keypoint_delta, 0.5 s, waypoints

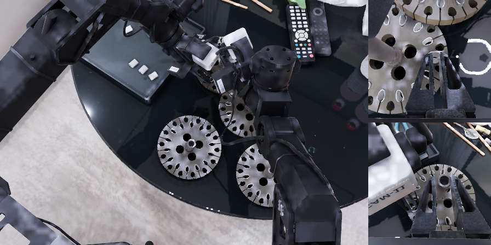R 89 657 404, -31 41 85, 89 -17 41, 17. L 54 736 391, 61 74 -28, -58 19 -79, 8. Camera 777, 0 93 35, 100 0 0

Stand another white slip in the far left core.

R500500500510498505491502496 L502505498504498506497501497
